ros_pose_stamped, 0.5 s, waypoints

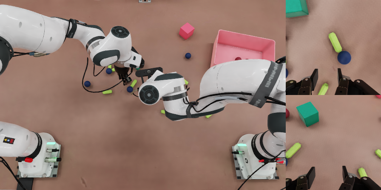R 305 -36 87, 48 -9 -88, 11 -98 16, 58. L 346 123 72, -12 5 -99, -83 -55 7, 42. Camera -107 9 1032, 36 1 -93, 1 -100 0
right_pose: {position: {x: 0.3047, y: -0.0365, z: 0.0874}, orientation: {x: 0.966, y: 0.073, z: 0.241, w: 0.065}}
right_gripper: {position: 0.0575}
left_pose: {position: {x: 0.3464, y: 0.1234, z: 0.0720}, orientation: {x: 0.879, y: -0.472, z: -0.064, w: 0.004}}
left_gripper: {position: 0.0420}

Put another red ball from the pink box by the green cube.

right_pose: {position: {x: 0.3103, y: -0.1222, z: 0.1132}, orientation: {x: 0.968, y: 0.145, z: 0.192, w: 0.078}}
right_gripper: {position: 0.0579}
left_pose: {position: {x: 0.3229, y: 0.1786, z: 0.0799}, orientation: {x: 0.816, y: -0.578, z: -0.021, w: 0.003}}
left_gripper: {position: 0.0418}
